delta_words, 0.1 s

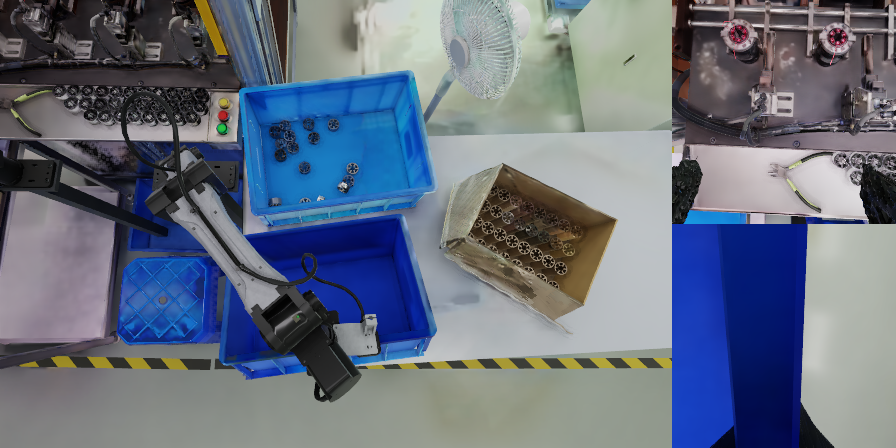R 27 702 -105, 29 92 -28, 10 -32 -94, 12. L -819 532 569, -2 88 48, 100 1 1, 94. Camera 851, 4 98 20, 100 -4 0

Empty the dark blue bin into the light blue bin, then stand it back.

R left 19 down 76 away 59 tipaway 17 cw 2 tipleft 4 close 12 L right 0
